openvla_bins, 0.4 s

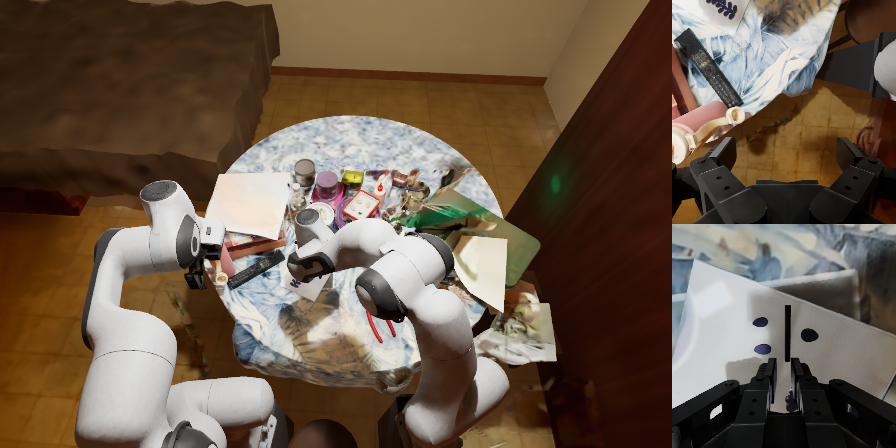R -83 159 1359, 0 55 83, -12 83 -55, 14. L -348 127 989, 0 59 81, 3 81 -59, 85. Camera 1250, 0 -56 -83

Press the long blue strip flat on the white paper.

129 129 129 128 128 128 41 128 128 128 128 128 128 255
